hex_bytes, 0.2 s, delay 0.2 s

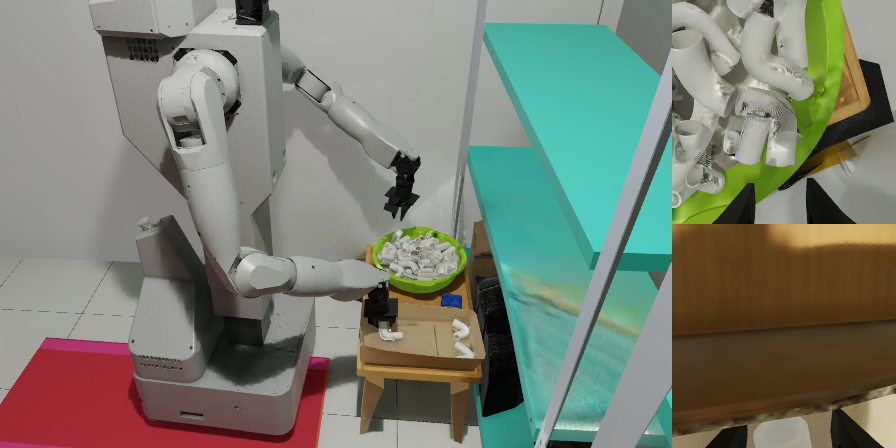R 151 1322 1379, 16 97 20, 98 -14 -12, 38. L 215 1151 1729, -9 99 4, -87 -10 48, 24. Base. Camera 1350, 0 56 83, 100 0 0

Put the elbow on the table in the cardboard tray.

81A80080080380D8008ED7AE83085079875E999BCF800800800
